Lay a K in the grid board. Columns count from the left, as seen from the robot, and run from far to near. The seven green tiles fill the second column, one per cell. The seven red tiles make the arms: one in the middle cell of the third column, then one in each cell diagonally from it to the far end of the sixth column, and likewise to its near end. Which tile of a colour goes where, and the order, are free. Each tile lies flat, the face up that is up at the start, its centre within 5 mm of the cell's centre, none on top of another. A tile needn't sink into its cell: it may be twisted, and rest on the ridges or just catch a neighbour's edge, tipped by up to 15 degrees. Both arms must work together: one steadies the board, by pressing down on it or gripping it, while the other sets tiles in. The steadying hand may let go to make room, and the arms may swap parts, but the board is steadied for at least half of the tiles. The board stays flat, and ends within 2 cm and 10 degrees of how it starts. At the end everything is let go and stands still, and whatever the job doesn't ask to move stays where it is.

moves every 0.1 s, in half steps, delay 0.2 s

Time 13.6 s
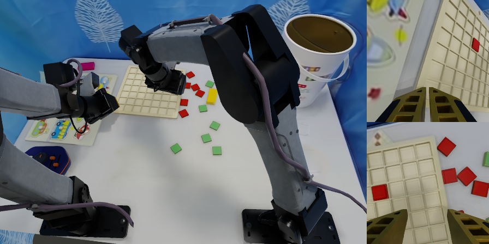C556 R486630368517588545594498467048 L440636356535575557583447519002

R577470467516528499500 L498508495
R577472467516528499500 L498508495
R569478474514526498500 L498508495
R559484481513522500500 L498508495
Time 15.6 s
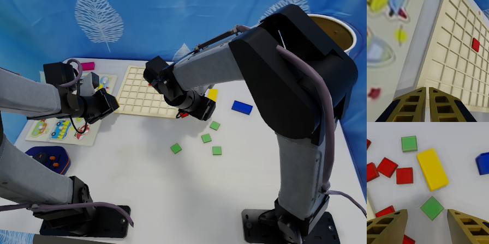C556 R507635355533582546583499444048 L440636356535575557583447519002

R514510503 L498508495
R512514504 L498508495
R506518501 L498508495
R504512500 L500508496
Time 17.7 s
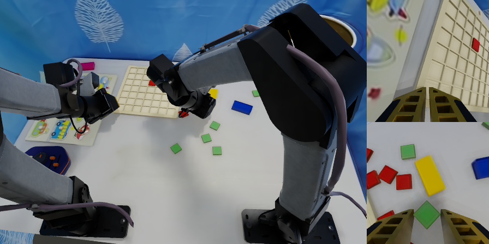C556 R507632356531580551582505443032 L440636356535575557583447519002

R418474560499448502500 L498508495
R416488556495444497500 L498508495
R418494552493442496500 L500508496
R415492553493440496500 L500508496
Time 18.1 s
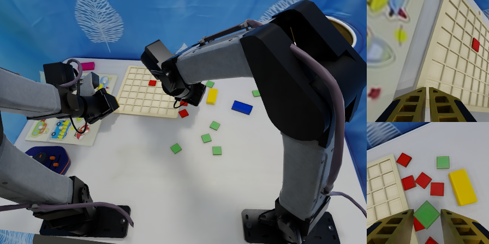C556 R497629366518579559592508461032 L440636356535575557583447519002

R412488554494440499500 L498508495
R409488555496438500500 L498508495
R409488552497438501500 L498508495
R409488552498438499500 L498508495
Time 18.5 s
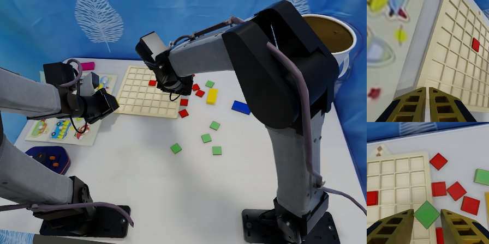C556 R487630374505581559599504486032 L440636356535575557583447519002

R409486552498438499500 L498508495
R407486552498436499500 L498508495
R408486550498436499500 L498508495
R409488546500436500500 L498508495
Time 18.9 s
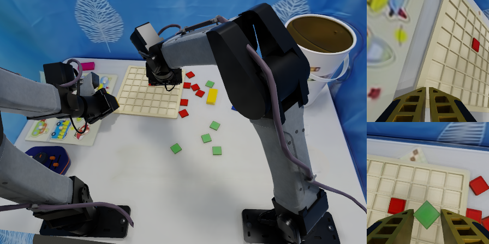C556 R475631384492581557599501513032 L440636356535575557583447519002

R410488544499438502500 L500508496
R433486527498452504500 L500508496
R443482520500460504500 L498508495
R448480519500464504500 L498508495
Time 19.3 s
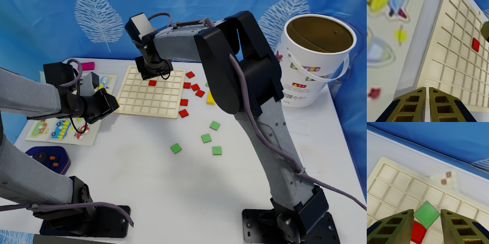C556 R465633391480583553592498538032 L440636356535575557583447519002

R444480523502466505500 L498508495
R446486522501466507500 L498508495
R458488512501474507500 L498508495
R462486510501476507500 L498508495
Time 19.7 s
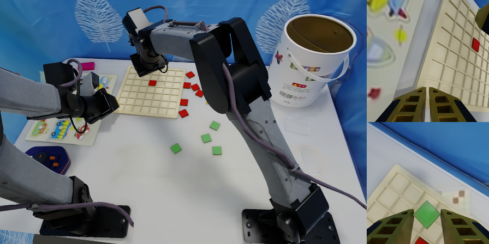C556 R459633395474583550587497550032 L440636356535575557583447519002

R462484508499478506500 L498508495
R467480508501482507500 L498508495
R470484505500482509500 L500508496
R473488504500484509500 L500508496
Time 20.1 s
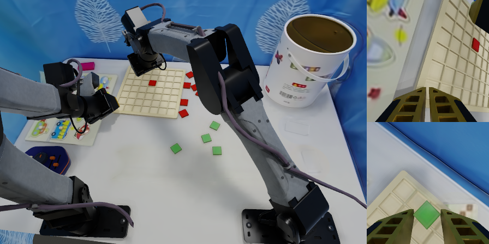C556 R456634397471583548582496557032 L440636356535575557583447519002

R474492503498486508500 L498508495
R478496500498488508500 L498508495
R479498498498490508500 L498508495
R479498498500492509500 L498508495
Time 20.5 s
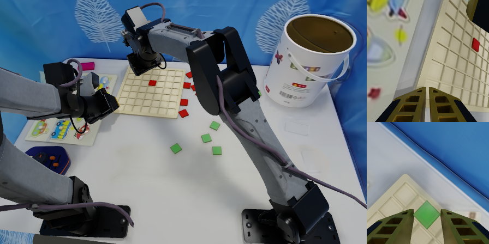C556 R456635398470583546580496559032 L440636356535575557583447519002

R480496499500492509500 L498508495
R482498495499492506500 L498508495
R486502493496492504500 L498508495
R486502493496494504500 L498508495
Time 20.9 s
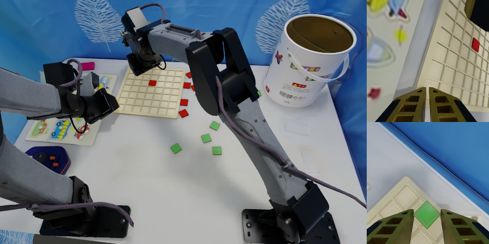C556 R455635399468582547580496560032 L440636356535575557583447519002

R486500493497494505500 L498508495
R485496495496494507500 L498508495
R486492493497494505500 L500508496
R487492495497494505500 L500508496
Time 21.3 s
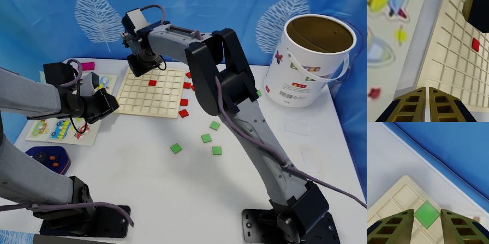C556 R455636398468583546580497560032 L440636356535575557583447519002

R490492497 L498508495
R493492501 L498508495
R497494501 L498508495
R499496502 L498508495
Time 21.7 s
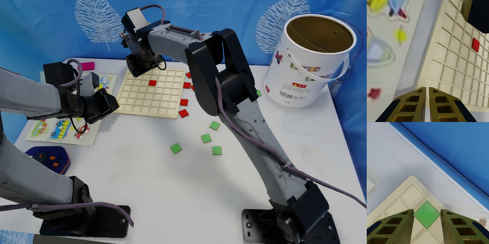C556 R453636397465583544578500562032 L440636356535575557583447519002

L498508495
L498508495
L498508495
L498508495
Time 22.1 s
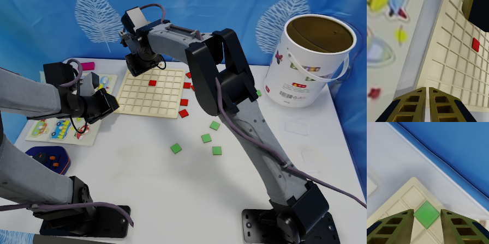C556 R453635398465582544578500563032 L440636356535575557583447519002

L498508495
R502500501501502498514 L498508495
R502500501501502498510 L498508495
R499464502505502503505 L500508496
R498430504510500507500 L500508496
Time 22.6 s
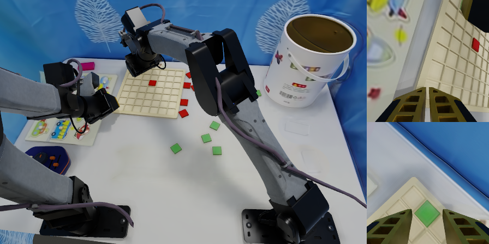C556 R453635398465582544578500563043 L440636356535575557583447519002

R494400508514500512500 L498508495
R492368512520500514500 L498508495
R516380499513490509500 L498508495
R542400488505478503500 L498508495
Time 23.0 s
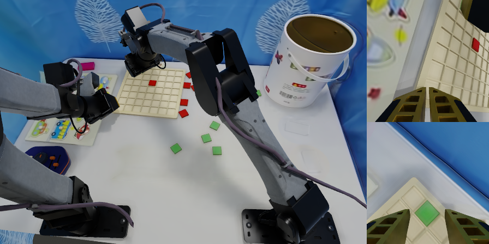C556 R453633398464582545578500563042 L440636356535575557583447519002

R564434476497468496500 L498508495
R574468468490462488500 L498508495
R573488458488458485500 L498508495
R565488455489454486500 L498508495
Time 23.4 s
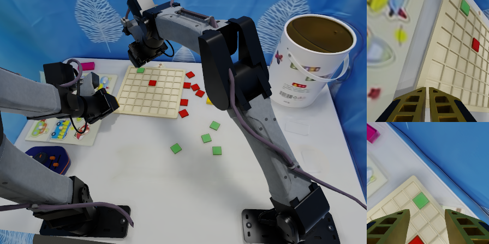C556 R462625396462584539571499570042 L440636356535575557583447519002

R560478456495454488500 L498508495
R560468461496454489500 L498508495
R565464461498454490500 L500508496
R565466464499454488500 L500508496
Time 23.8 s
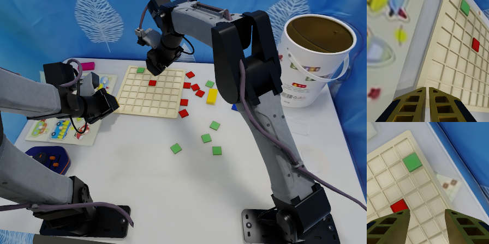C556 R474630390466591522555501583042 L440636356535575557583447519002

R563470464502454487500 L498508495
R563476464503456486500 L498508495
R549480469504462488500 L498508495
R540482473503468490500 L498508495
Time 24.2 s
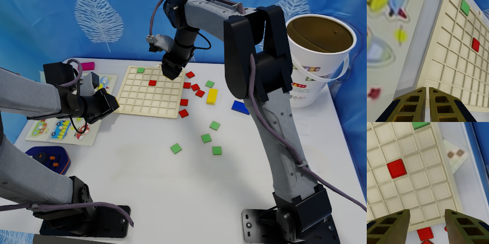C556 R485631384471595510537502593042 L440636356535575557583447519002

R536484478503474490500 L498508495
R538486479503476490500 L498508495
R536490482503480490500 L498508495
R530492484503484490500 L498508495
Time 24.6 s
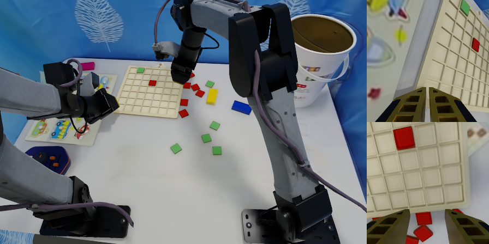C556 R490633381475597504523502597042 L440636356535575557583447519002

R524494488504488493500 L498508495
R521500486501490494500 L498508495
R517500488501492494500 L498508495
R513500491502494496500 L498508495
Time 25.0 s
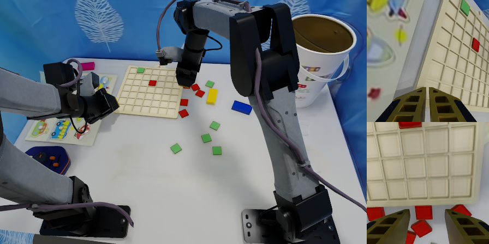C556 R493636380479598502516502599042 L440636356535575557583447519002

R512504490 L498508495
R511508492 L500508496
R510502494 L500508496
R510498494 L498508495
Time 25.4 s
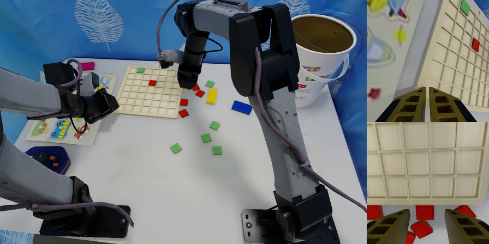C556 R493637379480598501514501599042 L440636356535575557583447519002

R511498492 L498508495
R510498494 L498508495
R510498494 L498508495
R506492496 L498508495
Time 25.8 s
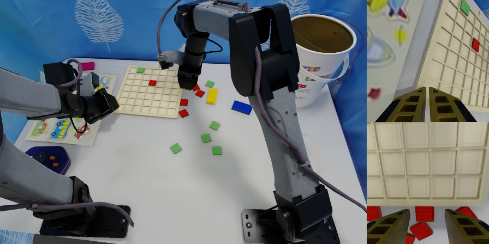C556 R493638379480598501513502599042 L440636356535575557583447519002

R503492499 L498508495
R502496501 L498508495
R502502501 L498508495
L498508495
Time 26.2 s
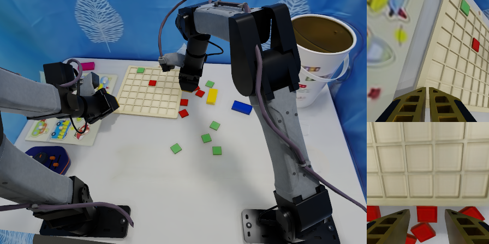C556 R494639378480598501513502599042 L440636356535575557583447519002

L498508495
L498508495
L498508495
L498508495
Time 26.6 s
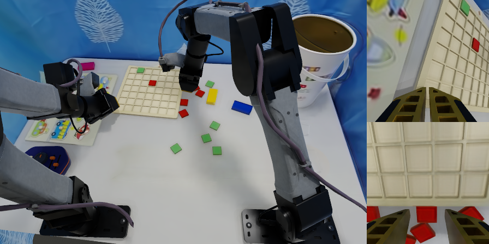C556 R494639379480598502513501599042 L440636356535575557583447519002

L500508496
L500508496
L498508495
R500502500501500498474 L498508495
R500502500501500498474 L498508495
R500502496498500499488 L498508495
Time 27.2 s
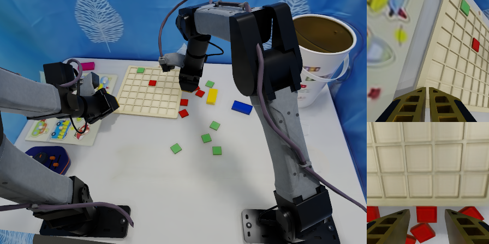C556 R494639379480598503513500599029 L440636356535575557583447519002

R498502495498500499494 L498508495
R496474498504500502494 L498508495
R496446500509500505494 L498508495
R491424509516500508504 L498508495
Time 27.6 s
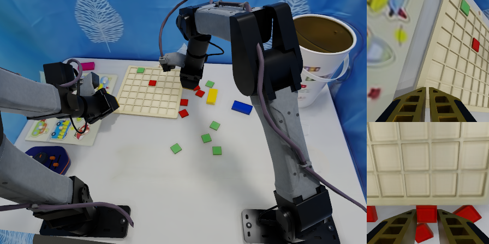C556 R495639379480598503514500599023 L440636356535575557583447519002

R487406518521500511500 L498508495
R463430506514500507500 L498508495
R441464488505500503500 L498508495
R423490479499500502500 L498508495
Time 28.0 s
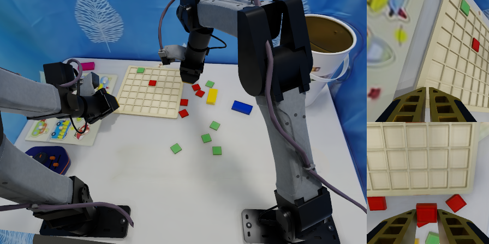C556 R494629380478597509514494599023 L440636356535575557583447519002

R406496473497500501500 L498508495
R405504475 L498508495
R412518474494504499500 L498508495
R420528473490504497500 L500508496
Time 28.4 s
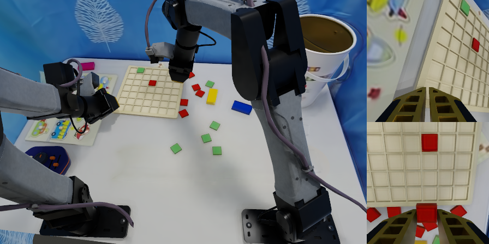C556 R483626375478597509512493599023 L440636356535575557583447519002

R422526476492504498500 L500508496
R431524481494504499500 L498508495
R440520485496504500500 L498508495
R448520487 L498508495
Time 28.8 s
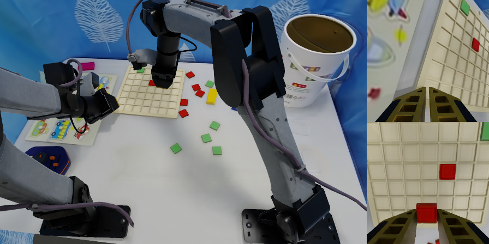C556 R473629370480598505512498599023 L440636356535575557583447519002

R452520489496504498500 L498508495
R462518490 L498508495
R465520494 L498508495
R468520493 L498508495
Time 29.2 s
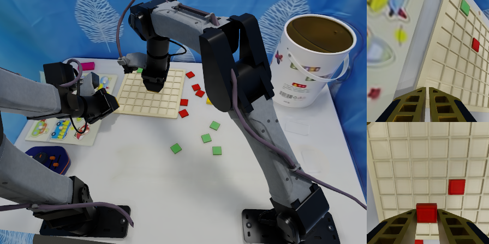C556 R468630368481598504513499599022 L440636356535575557583447519002

R469522495 L498508495
R470524494 L498508495
R472526497 L498508495
R476528499 L498508495
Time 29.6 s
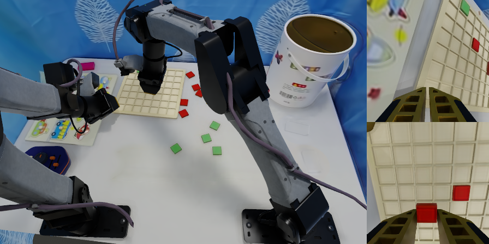C556 R466632367481598503513500599022 L440636356535575557583447519002

R479534498 L498508495
R482538495 L498508495
R487540491495500497500 L500508496
R488536489493500496500 L500508496
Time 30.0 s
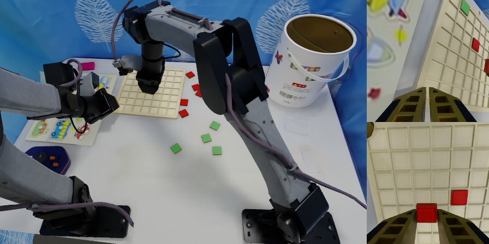C556 R465632369480598505514497599022 L440636356535575557583447519002

R487532491495500497500 L498508495
R485528490 L498508495
R484524492 L498508495
R484524492 L498508495
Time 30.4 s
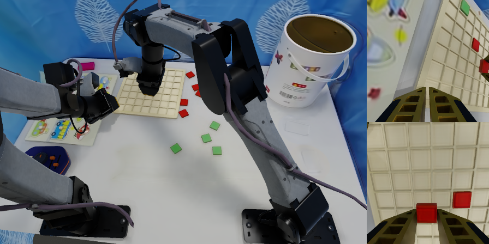C556 R465634368480598504514498599023 L440636356535575557583447519002

R486520493 L498508495
R489508499 L498508495
R491494504 L498508495
R495492506 L498508495
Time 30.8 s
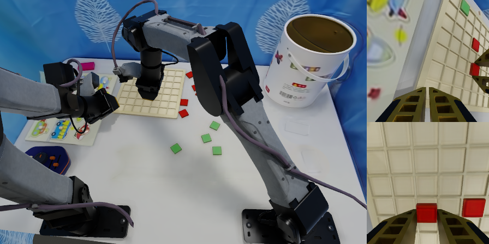C556 R464638367482598502513501599023 L440636356535575557583447519002

R496496503 L498508495
L498508495
L498508495
R500500500499498502520 L498508495
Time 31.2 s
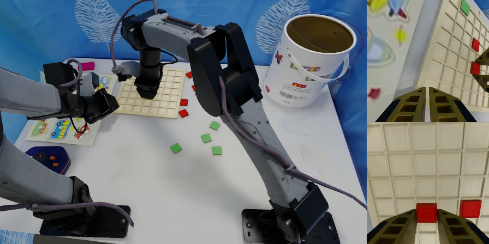C556 R463637367481598503514500599023 L440636356535575557583447519002

R500500500499498502520 L498508495
R497472501504498504512 L498508495
R496442503509500509500 L498508495
R494418508513500513500 L500508496
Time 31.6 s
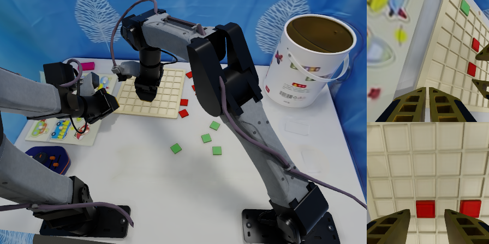C556 R463637367481598503514500599042 L440636356535575557583447519002

R491394513517498515500 L500508496
R516408495513502513500 L498508495
R540434478509506509500 L498508495
R568462458503510504500 L498508495
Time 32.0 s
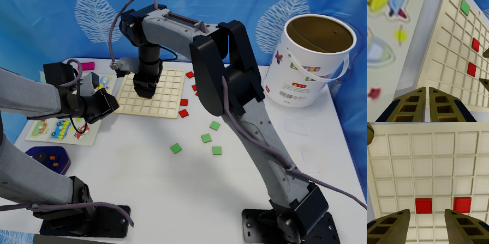C556 R462630369478597508514496599042 L440636356535575557583447519002

R578484452498514499500 L498508495
R586488454495516497500 L498508495
R589482457495518497500 L498508495
R587478461498518499500 L498508495
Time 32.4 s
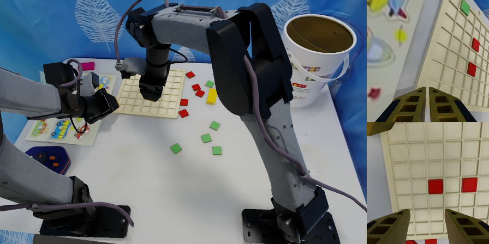C556 R471630360478597507517497598042 L440636356535574557583447519002

R584476462500516500500 L498508495
R563478473500512500500 L498508495
R550486481500510500500 L498508495
R546496480500510500500 L498508495
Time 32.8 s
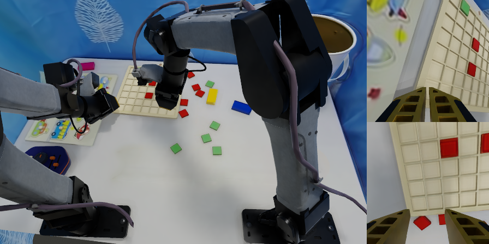C556 R483629354480598506524499597042 L440636356535574557583447519002

R547504479500510500500 L498506495
R545504482500512500500 L498508495
R535496488502508501500 L498508495
R529496492502508501500 L498508495
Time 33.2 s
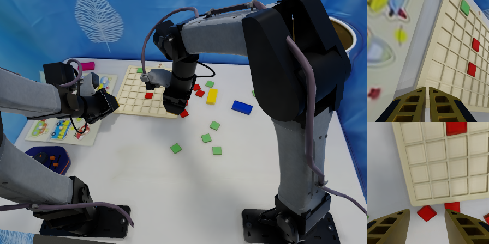C556 R487632351481598505527500596042 L440636356535574557583447519002

R525498495502508501500 L498508495
R523494494502508501500 L498508495
R523496494502506501500 L500508496
R521496497502506501500 L500508496
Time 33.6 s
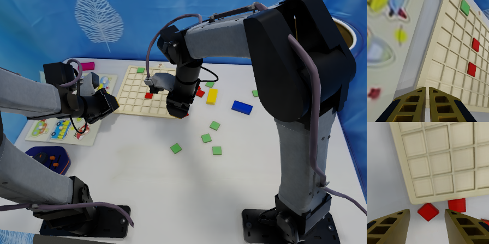C556 R489635350482598504529501596042 L440636356535574557583447519002

R521500497502506501500 L498508495
R519502498502506501500 L498508495
R521506495 L498508495
R521508495 L498508495
